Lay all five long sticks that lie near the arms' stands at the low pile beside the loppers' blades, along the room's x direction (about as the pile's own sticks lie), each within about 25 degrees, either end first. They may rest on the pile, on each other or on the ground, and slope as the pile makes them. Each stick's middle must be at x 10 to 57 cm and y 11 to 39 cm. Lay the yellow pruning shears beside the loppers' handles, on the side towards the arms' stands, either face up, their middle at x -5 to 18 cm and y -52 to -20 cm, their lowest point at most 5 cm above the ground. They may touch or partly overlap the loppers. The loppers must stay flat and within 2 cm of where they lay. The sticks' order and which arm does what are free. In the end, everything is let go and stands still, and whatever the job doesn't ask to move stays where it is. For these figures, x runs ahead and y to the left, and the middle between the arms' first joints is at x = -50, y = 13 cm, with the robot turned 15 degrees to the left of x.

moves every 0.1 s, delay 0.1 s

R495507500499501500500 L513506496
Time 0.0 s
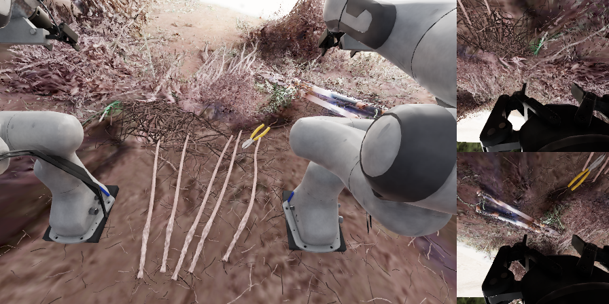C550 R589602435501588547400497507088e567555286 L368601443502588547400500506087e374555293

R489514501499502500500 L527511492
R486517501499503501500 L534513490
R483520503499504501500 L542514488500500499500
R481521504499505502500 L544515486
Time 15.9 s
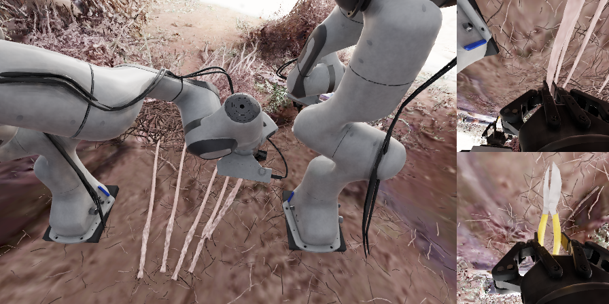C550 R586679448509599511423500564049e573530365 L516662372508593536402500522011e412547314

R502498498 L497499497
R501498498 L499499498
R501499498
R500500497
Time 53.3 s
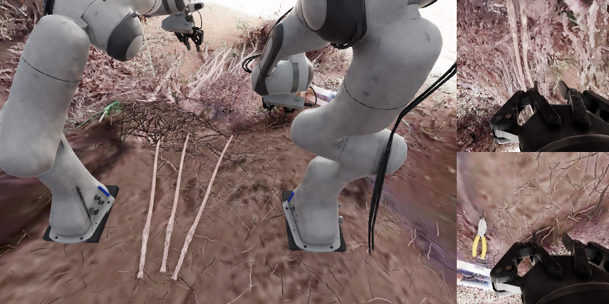C550 R552671441504599513404500528053e555529347 L461641525514598517408506539052e425559398

R459501480 L454484478502507495516
R459501479 L454485477502508494514e473465476
R461502479502501500500 L455486478501508494512e472468478
R461503477503500500494 L456487478501508494517
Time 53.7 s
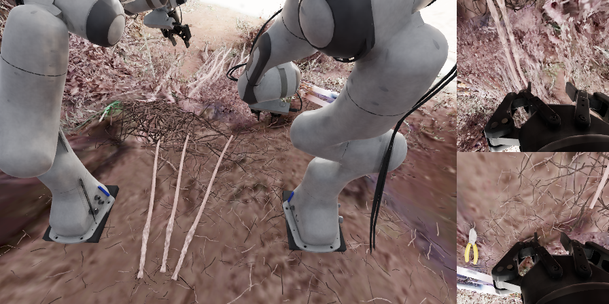C550 R539672435505599515404500527051e552530341 L447635521520597516412510547071e418550393

R461503475503500500494 L456488477501508494514
R463504475503500499500 L457489477501507494514
R463504473504500499500 L456490477501507493507
R464505472504500499500 L455491477501508493500
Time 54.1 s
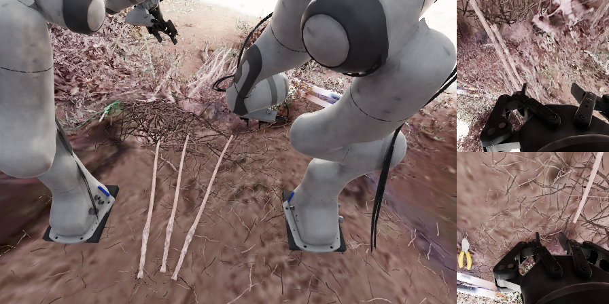C550 R527673427505599516403501526045e551531335 L435631516527595515417515553087e409543389

R466505472504500500500 L456492477501508494500
R467505471504500500500 L455492477500507494500
R468506469505500500500e494509472 L454492476500507495500
R469506469505500500500e494509472 L454493477499507496500
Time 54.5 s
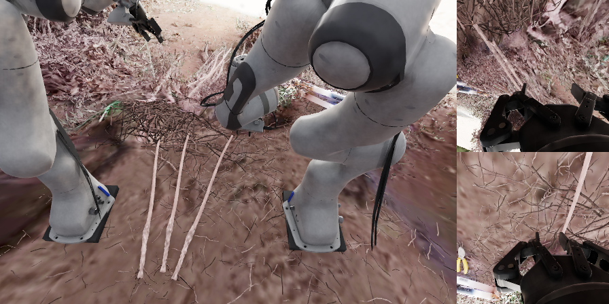C550 R517674419506598518403501525045e550533330 L424627513533593515421519559087e401538386

R470507467505500500500 L453493477499506497500e470487485
R471507467505499500500 L453493477499505498500
R472507467504499500500 L454495478500505499500
R473508465504499501500 L455495477499503500500
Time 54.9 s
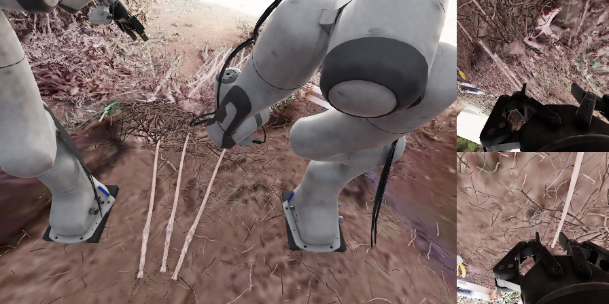C550 R508676408507597522403501524045e549535322 L410624508539591513426523563087e393534383

R474509463503500501500 L456495476
R474509463503500501500 L457495477
R474509461503500501500e502512473 L457495477
R473509460503500501500e502513472 L456495477
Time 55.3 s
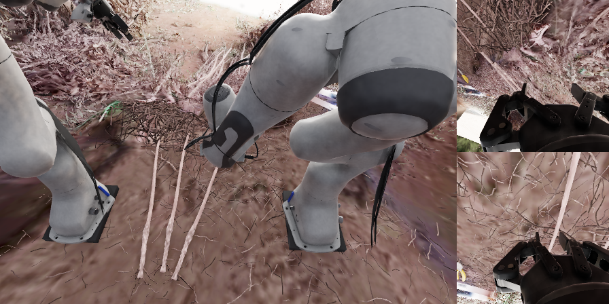C550 R501679397507596525403501522045e549537316 L396621504539591512427523564087e384532379

R473508460 L457496478
R472508460502499500500 L457496478
R472508459 L457496479
R473508461501500501500 L459496480e458500481
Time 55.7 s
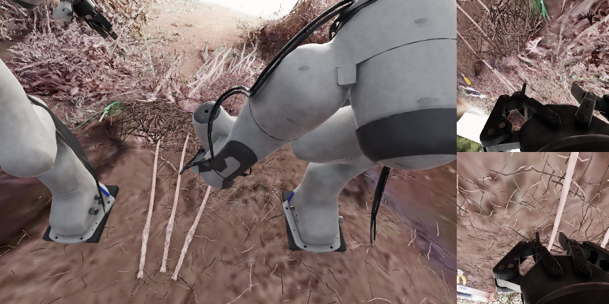C550 R496682385507596528402501521045e551541308 L383617499539591512427523564087e375530374

R479506470e502511482 L469499484e466501485
R481505474e501510483 L475500486
R483504477 L481502487
R483504478 L483504489
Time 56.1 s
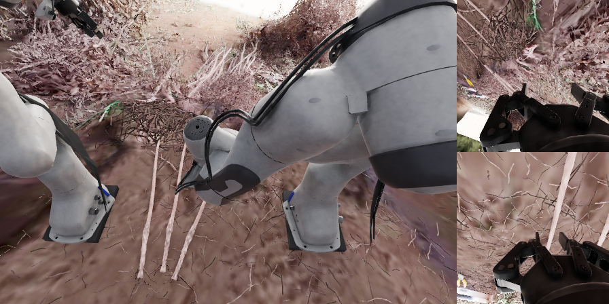C550 R490685375507595530402501520045e552544303 L371614494540591513428523565087e365530369

R484504479 L484504490
R485504481 L485505491
R486503483 L485505492
R487503484 L486506493
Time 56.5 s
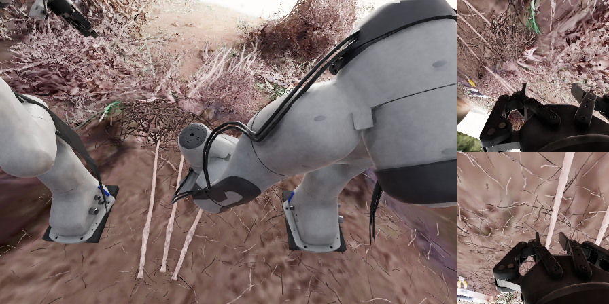C550 R488686371507595530402501520045e552545300 L368613493541590513428523566087e361530368

R488503484 L486506493
R488503484 L486506493
R488503485e500506492 L486505493
R489502487e500505493 L489506494
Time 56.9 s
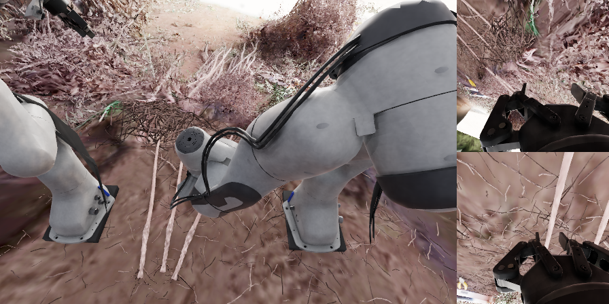C550 R487686368507595530402501521045e552546299 L365613491541590513428524565087e360531367

R491501490 L492506495
R492501492 L494506496
R492501493 L494507497
R492501492 L494507497499500503500
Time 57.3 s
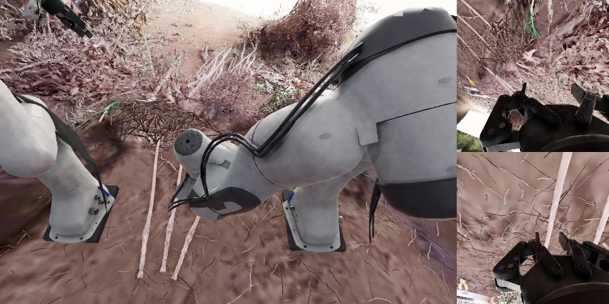C550 R486686367507595531402501521045e553547297 L364612491542590513428524565087e359531366

R492501492 L494507497499500503500
R494501493 L496506497
R496501496 L498505498
R498500498 L499503499
